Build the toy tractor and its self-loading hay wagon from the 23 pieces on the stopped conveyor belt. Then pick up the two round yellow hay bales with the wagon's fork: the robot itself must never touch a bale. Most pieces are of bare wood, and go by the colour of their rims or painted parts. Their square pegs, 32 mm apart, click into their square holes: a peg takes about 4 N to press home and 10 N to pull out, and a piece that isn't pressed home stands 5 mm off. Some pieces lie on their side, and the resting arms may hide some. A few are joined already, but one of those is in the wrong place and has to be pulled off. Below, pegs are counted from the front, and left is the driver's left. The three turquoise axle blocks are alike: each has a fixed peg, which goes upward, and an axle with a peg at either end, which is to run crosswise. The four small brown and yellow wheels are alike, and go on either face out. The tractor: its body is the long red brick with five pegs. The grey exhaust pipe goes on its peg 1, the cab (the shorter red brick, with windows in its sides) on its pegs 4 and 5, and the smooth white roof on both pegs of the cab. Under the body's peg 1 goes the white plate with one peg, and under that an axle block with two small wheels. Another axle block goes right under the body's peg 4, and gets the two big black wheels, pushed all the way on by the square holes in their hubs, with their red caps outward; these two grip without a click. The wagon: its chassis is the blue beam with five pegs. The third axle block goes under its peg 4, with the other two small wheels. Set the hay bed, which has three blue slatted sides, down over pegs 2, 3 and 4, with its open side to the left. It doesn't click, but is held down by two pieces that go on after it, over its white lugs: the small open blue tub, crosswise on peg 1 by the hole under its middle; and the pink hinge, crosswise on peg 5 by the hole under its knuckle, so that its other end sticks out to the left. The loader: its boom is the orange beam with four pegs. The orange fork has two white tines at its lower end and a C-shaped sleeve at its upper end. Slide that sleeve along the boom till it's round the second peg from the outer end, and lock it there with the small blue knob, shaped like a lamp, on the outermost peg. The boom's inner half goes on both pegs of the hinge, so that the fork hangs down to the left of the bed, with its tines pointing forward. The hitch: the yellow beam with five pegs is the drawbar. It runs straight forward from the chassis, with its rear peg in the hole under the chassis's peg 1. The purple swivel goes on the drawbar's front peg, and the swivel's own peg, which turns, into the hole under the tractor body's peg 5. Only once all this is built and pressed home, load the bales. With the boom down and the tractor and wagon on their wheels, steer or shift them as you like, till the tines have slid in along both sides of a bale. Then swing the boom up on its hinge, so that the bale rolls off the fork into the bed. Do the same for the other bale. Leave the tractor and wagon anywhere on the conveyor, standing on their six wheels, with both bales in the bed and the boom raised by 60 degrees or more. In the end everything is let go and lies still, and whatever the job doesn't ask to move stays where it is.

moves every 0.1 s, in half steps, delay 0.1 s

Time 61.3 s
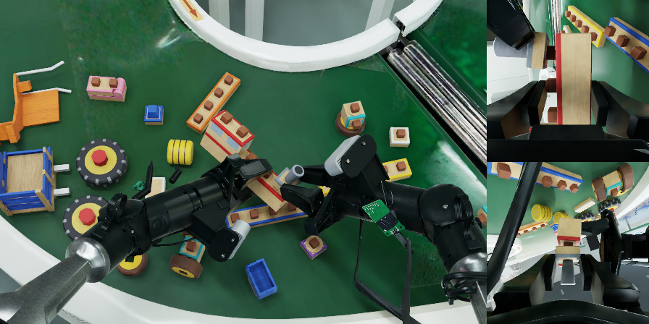C563 R520712348423548541441469425031 L512719353577540550534408522043

R498524500481492496490 L514472491505506493490
R481542479474486493490 L519452492505506487490
R469562459469482490490 L523432493508506480490
R468568454469484488490 L527422490507506476490
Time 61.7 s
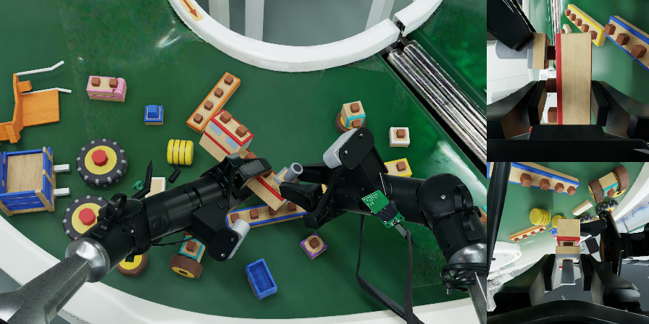C563 R519713348422551536442464426031 L512719354577540550534408521043

R468572452469484488490 L529412490509508474490
R470568455480476492490 L529414490509508474490
R473562459491470494490 L529416490509508474490
R473560457493474495490 L529416490507506474490
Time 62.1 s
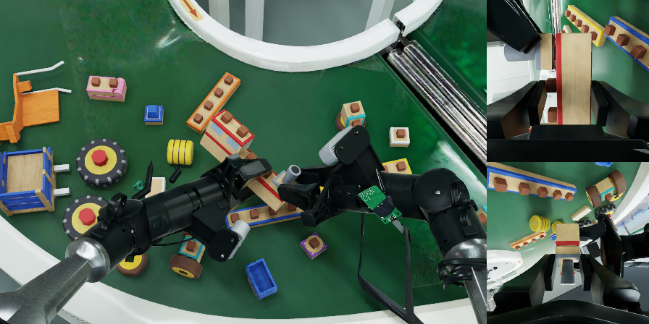C563 R519714348423555533442461428031 L512719354577540550534408520043

R473558457491478494490 L527414490507506474490
R479544466491486496490 L521432492504504479490
R484532473491490498490 L517448492503504483490
R487524478491492498490 L513462493501504487490
